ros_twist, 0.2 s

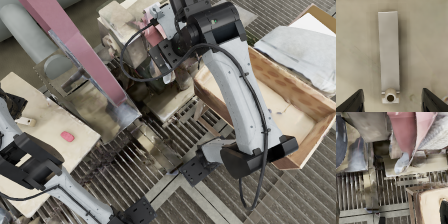R 278 -221 332, 51 -1 -86, 3 -100 3, 98. L 545 291 80, 26 21 -94, 64 -77 0, 57. Camera -5 -4 821, 29 -20 -94, -60 -80 -1

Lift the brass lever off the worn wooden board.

right_twist: {linear: {x: 0.000, y: 0.000, z: 0.000}, angular: {x: 0.00, y: 0.00, z: 0.00}}
right_gripper: {position: 0.098}
left_twist: {linear: {x: -0.003, y: 0.001, z: -0.007}, angular: {x: 0.00, y: 0.02, z: 0.00}}
left_gripper: {position: 0.056}
